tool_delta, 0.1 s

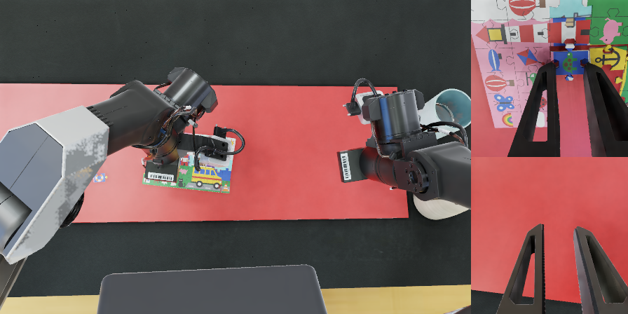R 265 770 155, -5 97 25, 98 -1 20, 20. L -42 829 163, 8 100 0, -12 1 -99, 18. Camera 852, 8 98 19, 100 -8 0

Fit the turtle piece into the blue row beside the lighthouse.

R500500500500500500499 L500501500500500500499
